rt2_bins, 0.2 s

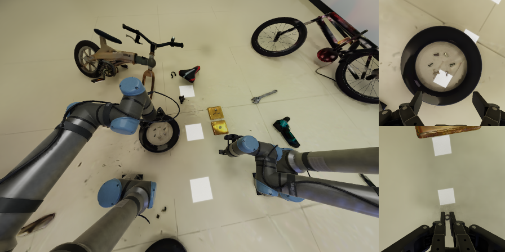R 198 -190 39, 0 0 -100, 0 -100 0, 11. L 365 276 203, 0 0 -100, 59 -80 0, 88. Camera 105 87 807, 37 -3 -93, -1 -100 3

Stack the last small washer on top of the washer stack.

0 154 128 137 128 128 128 255 128 128 128 128 128 128 0
